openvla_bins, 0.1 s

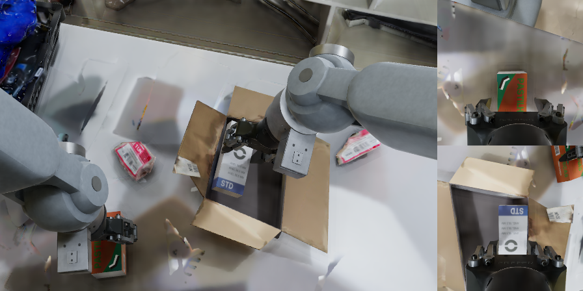R 32 18 965, -36 27 89, -90 -33 -26, 48. L -192 170 960, 0 39 92, -100 8 -4, 78. Camera 990, 0 -39 -92

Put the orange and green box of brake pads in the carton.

127 131 137 128 128 128 10 128 127 128 128 128 128 93
